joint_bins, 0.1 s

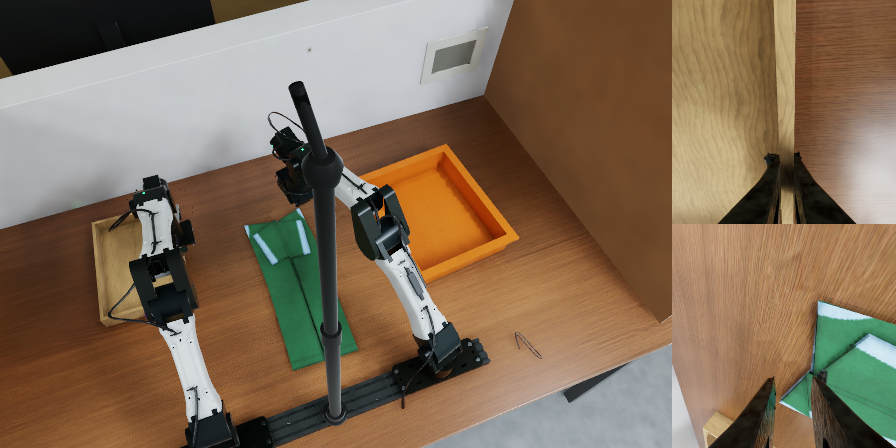R joints 17 140 127 -57 -3 92, 530 -75 85, 31 15 -94, -91 -25 -34, 19. L joints -2 141 124 -69 0 1, 494 238 37, 6 0 -100, -4 -100 0, 8. Camera -263 95 1187, 51 -19 -84, -35 -94 0

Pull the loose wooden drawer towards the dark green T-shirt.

128 128 128 128 128 128 48 124 124 122 130 127 119 0
